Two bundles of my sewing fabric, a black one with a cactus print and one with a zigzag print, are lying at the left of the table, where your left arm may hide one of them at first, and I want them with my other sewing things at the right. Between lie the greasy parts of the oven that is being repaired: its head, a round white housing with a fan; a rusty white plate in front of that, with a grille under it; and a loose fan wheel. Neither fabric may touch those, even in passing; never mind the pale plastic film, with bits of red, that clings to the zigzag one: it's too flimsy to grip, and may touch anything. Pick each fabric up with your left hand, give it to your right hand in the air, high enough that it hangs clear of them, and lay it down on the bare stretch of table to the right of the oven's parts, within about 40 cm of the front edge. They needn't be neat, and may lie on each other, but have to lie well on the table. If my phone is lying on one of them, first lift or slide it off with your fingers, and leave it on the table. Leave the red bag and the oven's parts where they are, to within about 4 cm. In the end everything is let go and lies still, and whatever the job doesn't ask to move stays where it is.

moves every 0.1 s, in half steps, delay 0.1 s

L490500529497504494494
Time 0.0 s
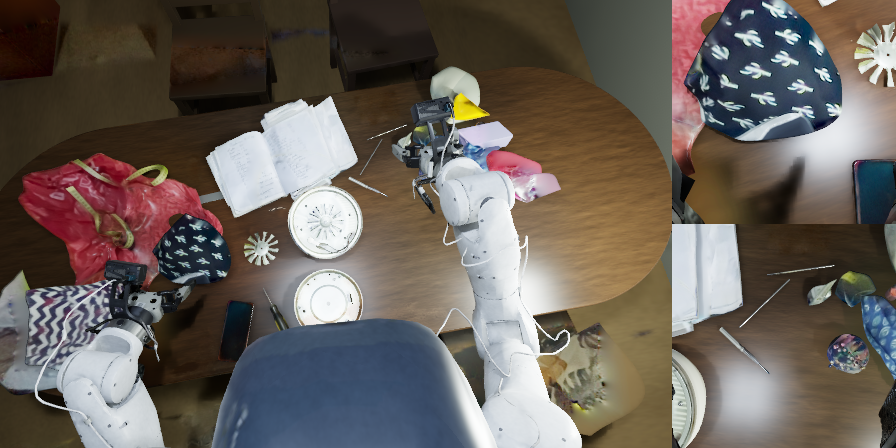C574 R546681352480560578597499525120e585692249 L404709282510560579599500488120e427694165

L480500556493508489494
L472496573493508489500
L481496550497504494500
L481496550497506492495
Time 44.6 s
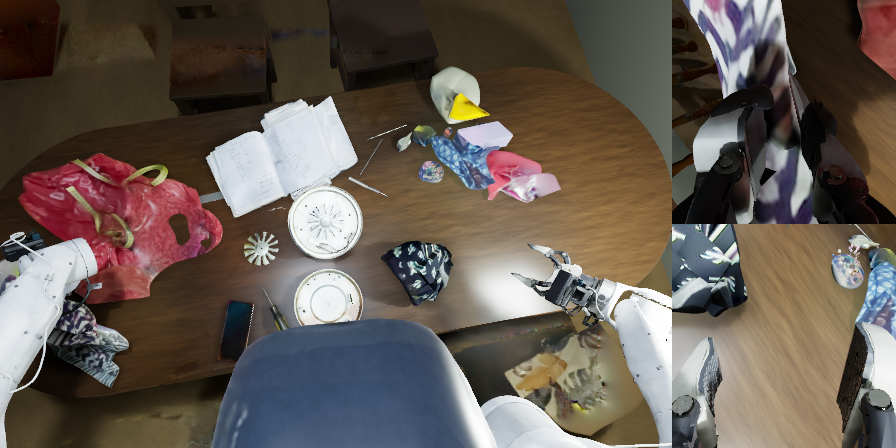C574 R606710291423534554540459582070e631650192 L335711267440579490567557548016e371635201

L500436498509518495490
L498474502504506501490
L502496502
hold
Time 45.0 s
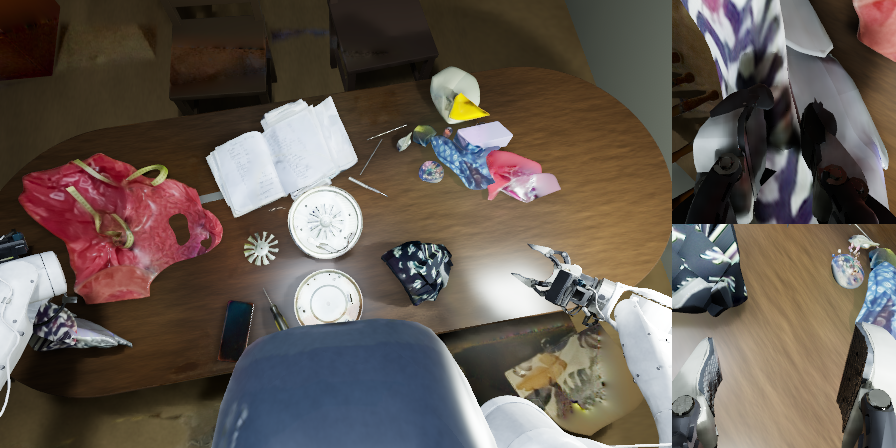C574 R606710291423534554540459582070e631650192 L335703267441581498572553545016e370630192

hold
hold
hold
hold
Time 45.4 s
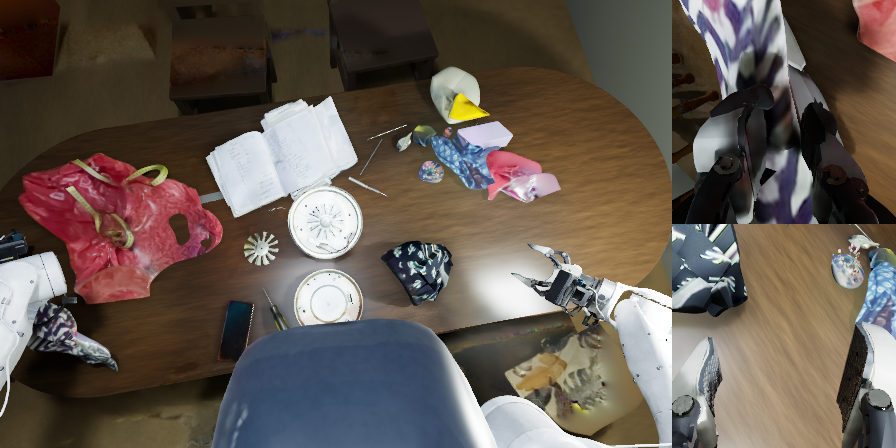C574 R606710291423534554540459582070e631650192 L335703267441581498572553545016e370629192

hold
hold
hold
hold
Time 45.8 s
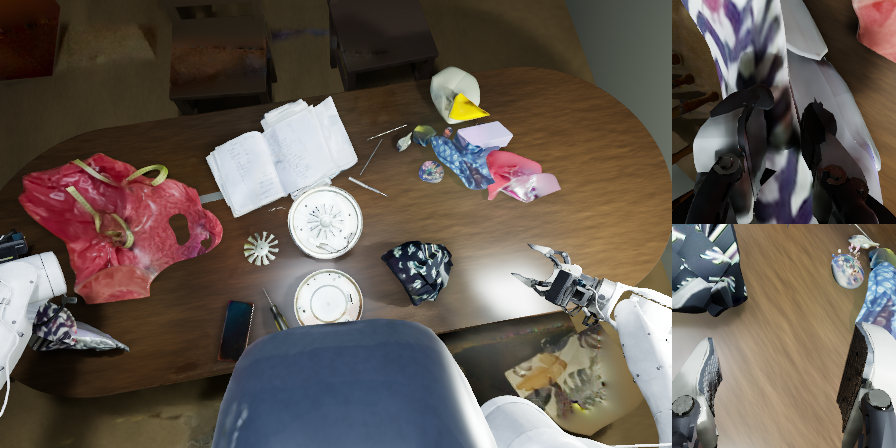C574 R606710291423534554540459582070e631650192 L335702267441581499572553545016e370629192

hold
hold
hold
hold
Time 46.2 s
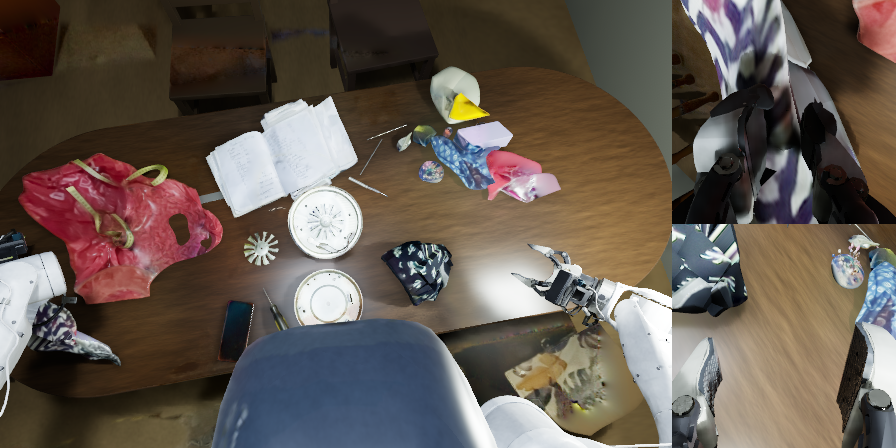C574 R606710291423534554540459582070e631650192 L335702267441581499572553545016e370629192

hold
hold
hold
hold
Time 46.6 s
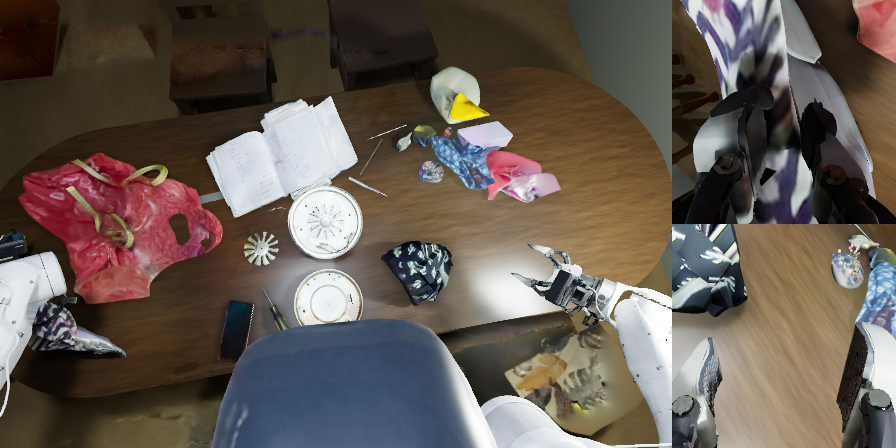C574 R606710291423534554540459582070e631650192 L335702267441581499572553545016e370629192

hold
hold
hold
hold
